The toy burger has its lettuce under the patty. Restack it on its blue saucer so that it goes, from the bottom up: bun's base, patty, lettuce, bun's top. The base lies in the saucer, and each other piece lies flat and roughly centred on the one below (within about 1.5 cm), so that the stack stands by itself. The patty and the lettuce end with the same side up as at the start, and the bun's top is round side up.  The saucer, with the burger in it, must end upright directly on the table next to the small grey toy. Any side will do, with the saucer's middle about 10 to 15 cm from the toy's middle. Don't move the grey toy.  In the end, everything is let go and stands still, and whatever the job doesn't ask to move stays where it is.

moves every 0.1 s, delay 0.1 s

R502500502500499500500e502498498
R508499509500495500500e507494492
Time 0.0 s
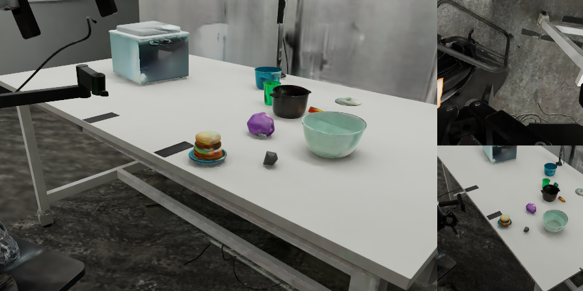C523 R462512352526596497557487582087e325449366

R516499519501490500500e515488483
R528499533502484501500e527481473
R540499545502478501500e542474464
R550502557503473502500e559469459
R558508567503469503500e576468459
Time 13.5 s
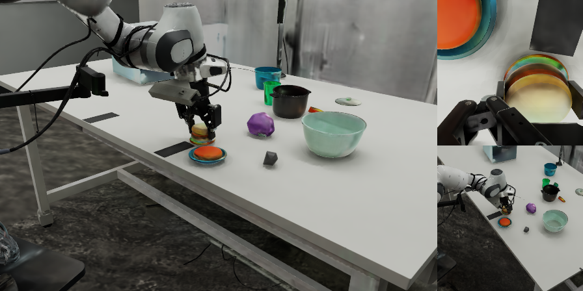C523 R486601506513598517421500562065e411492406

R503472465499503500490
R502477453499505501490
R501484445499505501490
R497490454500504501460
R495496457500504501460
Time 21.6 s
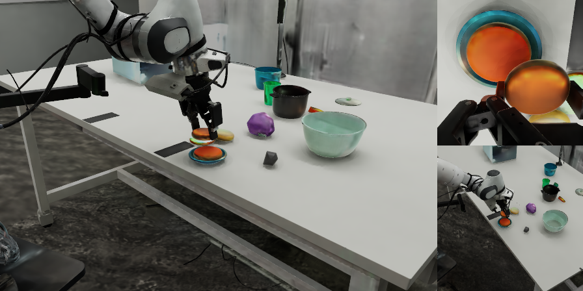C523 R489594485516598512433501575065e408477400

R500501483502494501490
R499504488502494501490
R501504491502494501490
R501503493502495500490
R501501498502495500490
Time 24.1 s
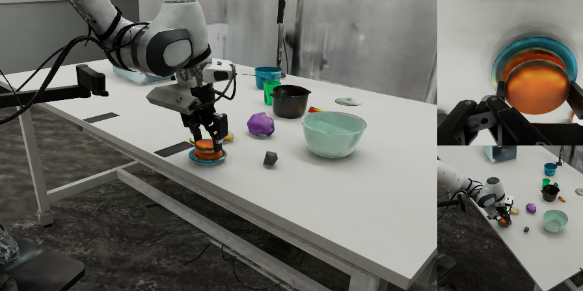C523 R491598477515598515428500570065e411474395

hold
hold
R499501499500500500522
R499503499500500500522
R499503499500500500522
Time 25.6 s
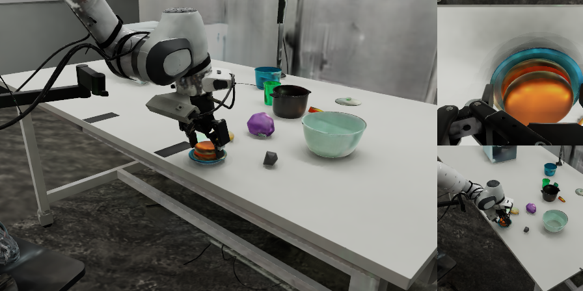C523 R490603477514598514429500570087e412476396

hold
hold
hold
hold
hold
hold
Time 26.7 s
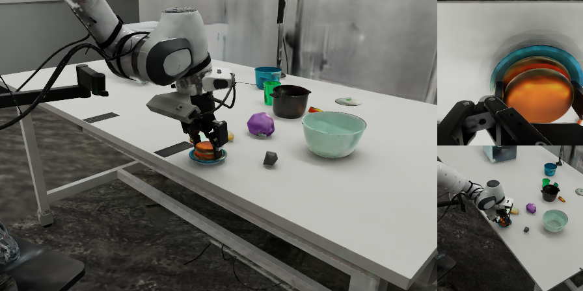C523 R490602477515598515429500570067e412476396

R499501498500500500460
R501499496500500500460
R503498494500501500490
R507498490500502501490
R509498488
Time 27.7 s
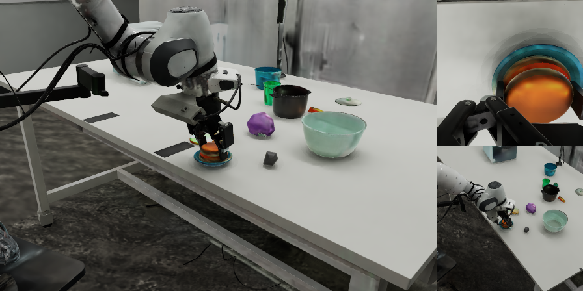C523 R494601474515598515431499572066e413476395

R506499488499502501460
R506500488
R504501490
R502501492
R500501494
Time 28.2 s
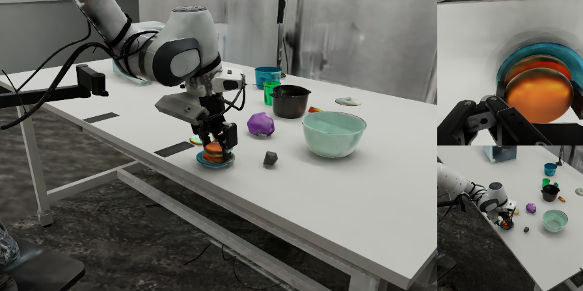C523 R497601472515598516432499573066e414476394

R499501495
R498501495
R498501495
R498501495
R498501495
R498501496
R498501496
R498501497
R498501498
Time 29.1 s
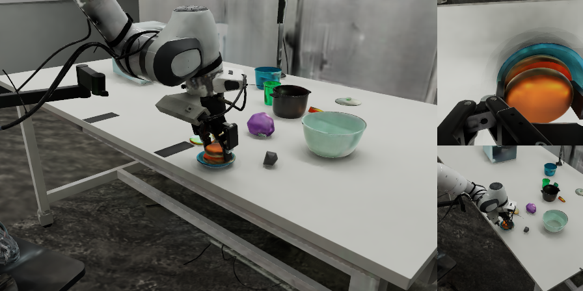C523 R497601471515598515432499573066e414476394

R498501499
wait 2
R498501501
R497502502
R497502502
R497501502
R497502502499500499522
R497502502499500499522
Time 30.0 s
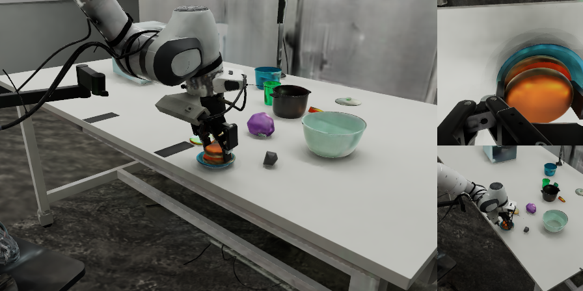C523 R496601471514598514432499573065e414476394

R497502502500500499522
R499500503500501499516
R504490506501501498508
R506482506
R506471507
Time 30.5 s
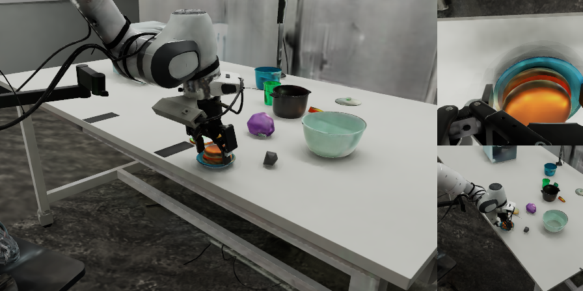C523 R494603470513598513431500573087e413475394

R505462507
R499457517501504499500
R493456526501507499500
R488466538501509500500
R485477546500511499500
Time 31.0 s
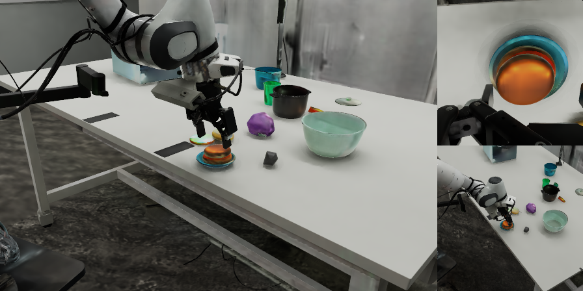C523 R493591475515598514434500575087e410472394

R489488539500509499500
R492495540500510499500
R495501543500510499500
R500502537500509499500
R500506542500509499500
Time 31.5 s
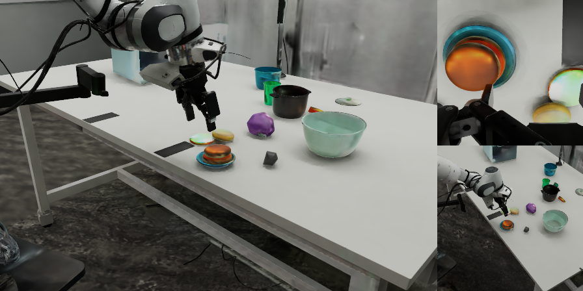C523 R485589488515598511442500581087e405474400

R499509545500510499500
R502508540501509498500
R504516538501508498500
R507521533501507498500
R509524529500507499500
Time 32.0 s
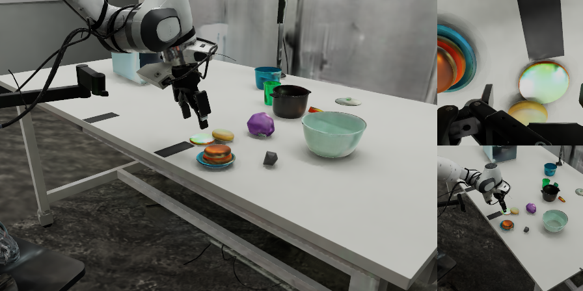C523 R482593500516598510449500586087e404482407

R511518523500506499500
R512516518501505499500
R512514515501504498500
R512512512501503498500
R511511511501503499500
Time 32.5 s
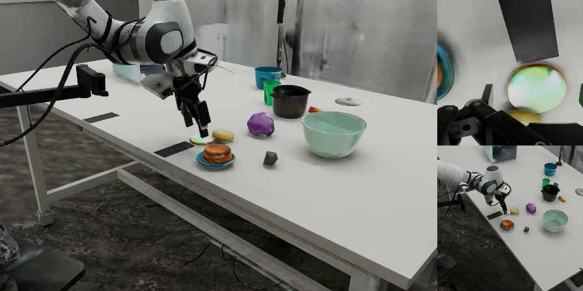C523 R483600503517598509452501588087e405490410

R510510511501503499500
R509506510502503499500
R508505509502503499500
R508505509502503499500
R509506509502502499500
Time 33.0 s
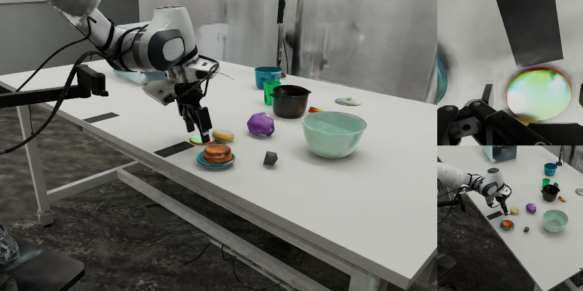C523 R484604504517598508452501588087e406494411

R509505509502502499500
R509504509502502499500
R508501509502502499500
R508499509502502499500
R508498508502502499500
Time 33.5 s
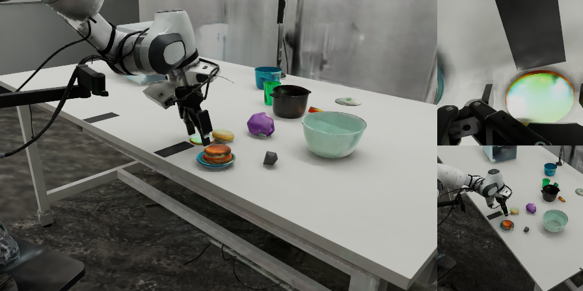C523 R484606504517598508452501588087e406496412

R507498508502502499500
R506499506
R505500504
R503501502
hold
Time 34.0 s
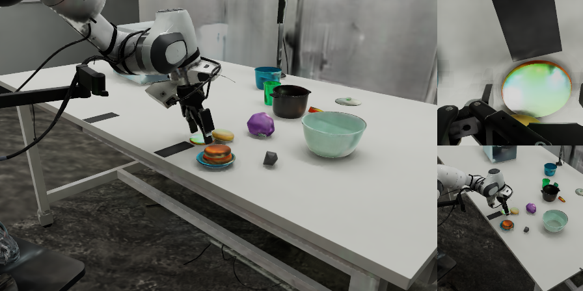C523 R486605506519598510454500589087e406497412

hold
R498500499
R498499499
R498499499
R498499500
R498499500
R498499500
R498499500
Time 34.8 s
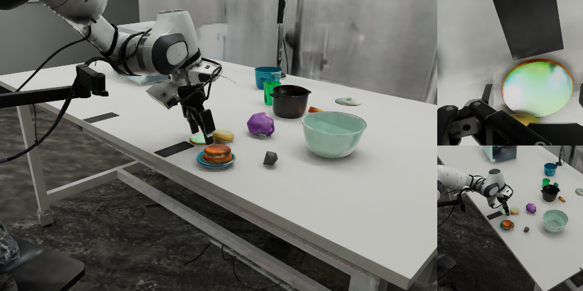C523 R486606507519598509454500589087e407498412

R499499499
hold
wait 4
R499498499500500500460
R499498499500500500460
R499499499500500500460
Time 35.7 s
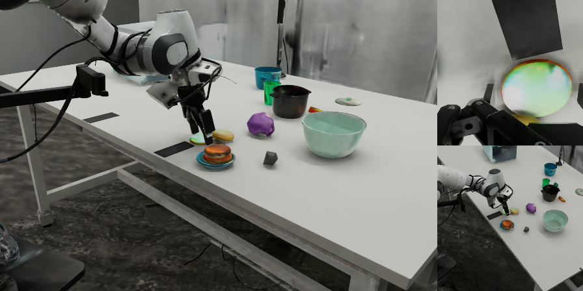C523 R486606507518598510454500589075e407498412

R499499499500500500460
R499501498500500500460
R499501498500500500460
R496499497500500500460
R493497496500499500490
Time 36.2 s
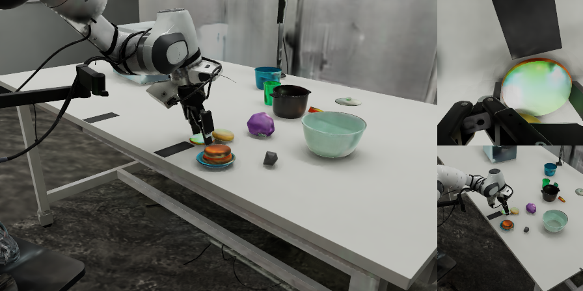C523 R486605507518598510454500589070e407497412

R491492494
R490488492500498500490
R493481488500497500490
R495477484501495499490
R502471473501493499490
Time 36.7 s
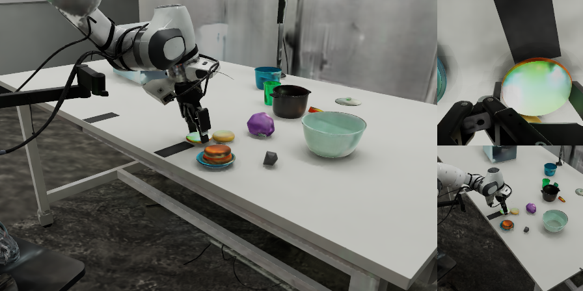C523 R483602504517598508453501588070e406491410

R507468464501491499490
R513470457502489499490
R516474454502488499490
R512482463502490499490
R513488463502490499490
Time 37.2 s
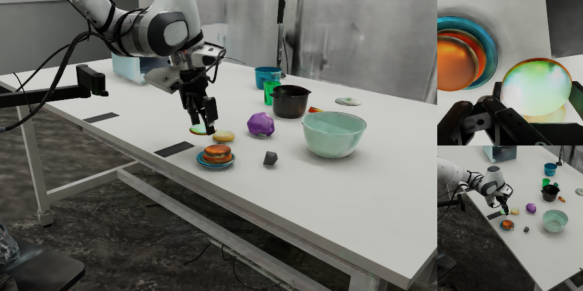C523 R489591490516598510445501583070e407479402

R513492466502490499490
R512495471502490499490
R513499472502491499490
R512501477503492499490
R511503481503493499490
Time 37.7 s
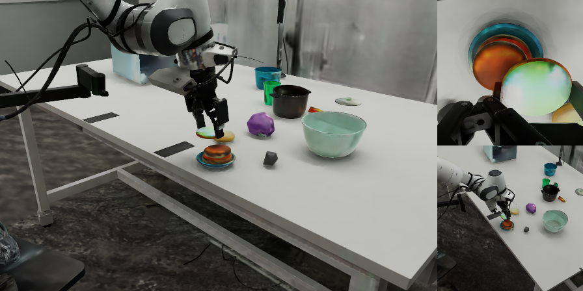C523 R493590478515598510437501578070e409473396

R510503485503494499490
R509503488503495498490
R508501492503496498490
R507503495503496498490
R506504498503497499490
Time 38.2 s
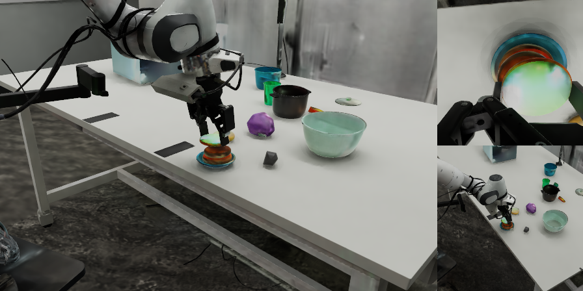C523 R495592472514598511434501575070e411471393

R507506499503497499490
R507507499503498498490
R508506500503498498490
R508505502503498498490
R508503503503498498490
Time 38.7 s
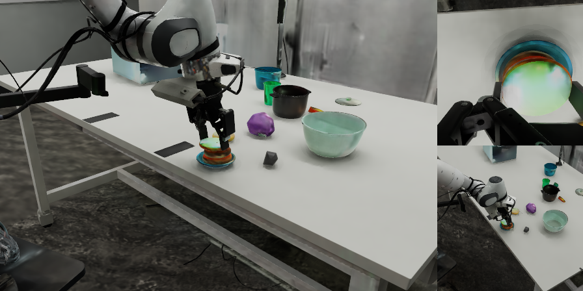C523 R494594470514598511433501574070e411471392

R508502504503498498490
R508502504503499498490
R508502504503499498490
R507502503503499499490
R505503503
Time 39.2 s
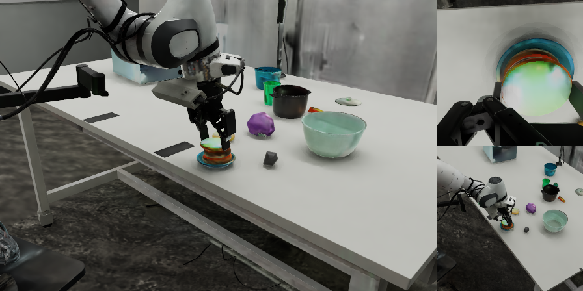C523 R495593470515598513432501573070e411471392

R504503502
R502503503
R501501503
R500500503
R501499503
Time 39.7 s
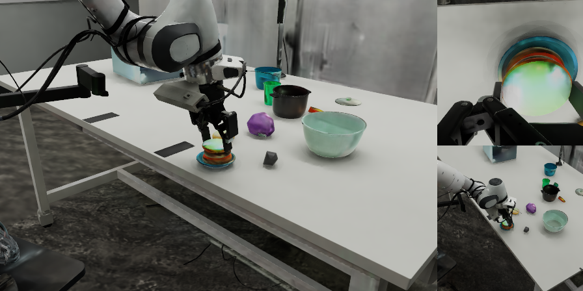C523 R496594471515598514432500573070e412472392

R502499502
R502499501
R502499501
hold
hold
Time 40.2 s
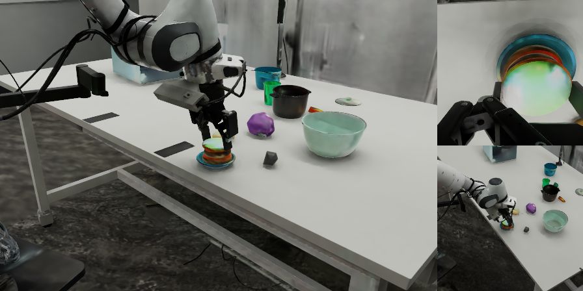C523 R496594471515598515432500573070e412472392

hold
hold
hold
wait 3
R499502499499500500517
R499504499499500500517
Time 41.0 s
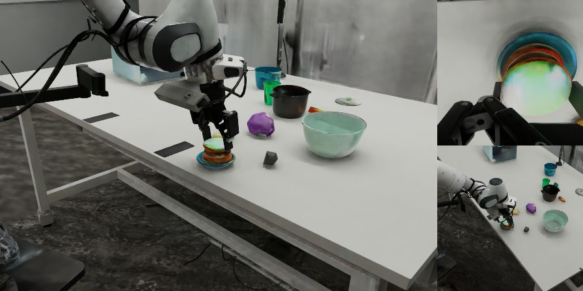C523 R497594471515598515432500573070e412472392

R499504499499500500517
R499503499500500500512
R500495500
R500488501
R500482509
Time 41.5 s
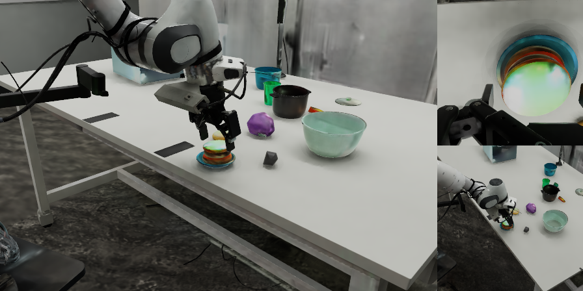C523 R497595471515598514432500573087e412473393

R499477515500499500500
R498479528500497500500
R497482538500496500500
R498489536499497500500
R500497541499497499500
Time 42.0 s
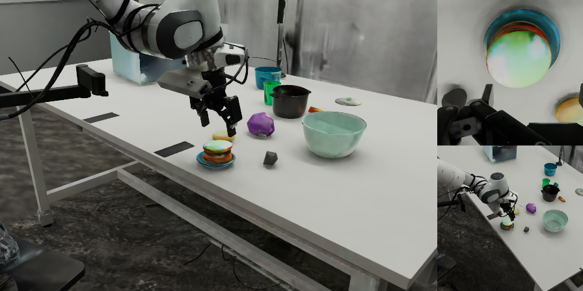C523 R496587481515598516429499571087e412474394

R503504544499497499500
R505506539
R506509542500498498500
R508511544500498498500
R508510539
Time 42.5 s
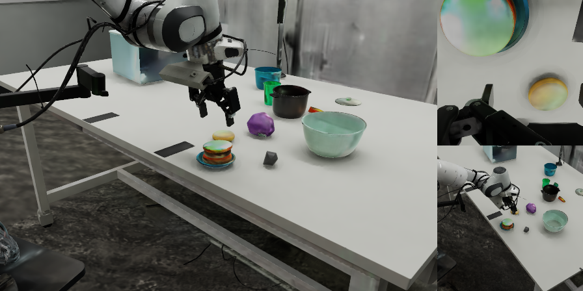C523 R496588495514597518426498567087e413483400

R509518536499498498500
R510523531
R511526527499499498500
R510521521
R510519516
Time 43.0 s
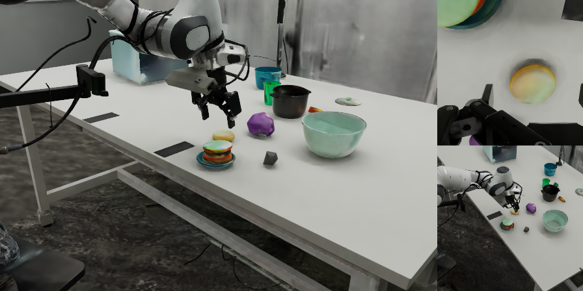C523 R497595505513597519424498565087e414496405

R509516511
R507514509
R506513507499500497500
R505511506
R503507505
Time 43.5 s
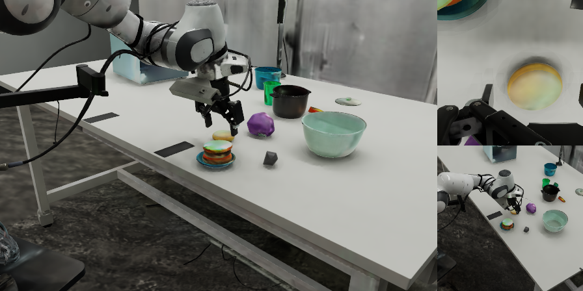C523 R499601507513597519424497565087e416505407

R503506504
R503506504
R504507504
R503507504
R503505503
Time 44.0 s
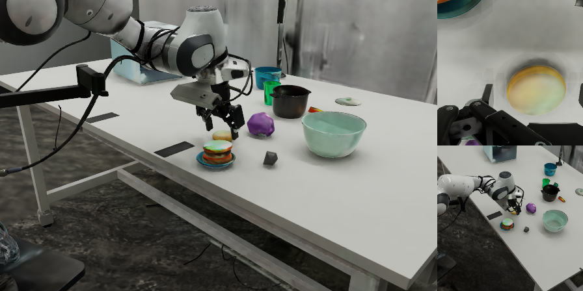C523 R500604508514597519424497565087e416508407

R502503502
R502500502
R501499501
hold
hold
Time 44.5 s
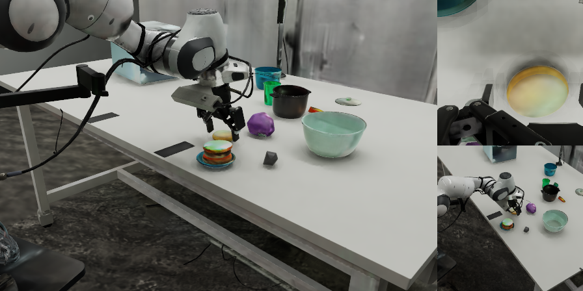C523 R500604508514597519424498565087e416510408

hold
hold
hold
hold
hold
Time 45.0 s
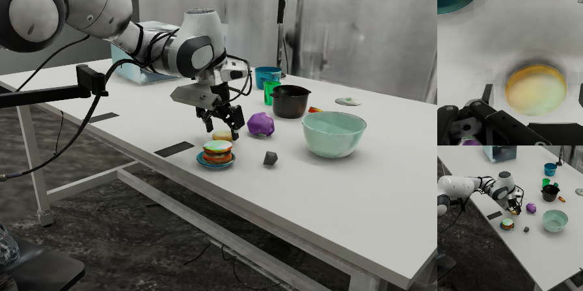C523 R500604509515597518424500565087e416511408

hold
hold
R502500500501499499500
R503500501
R503500501502499499460
R503500501502499499460
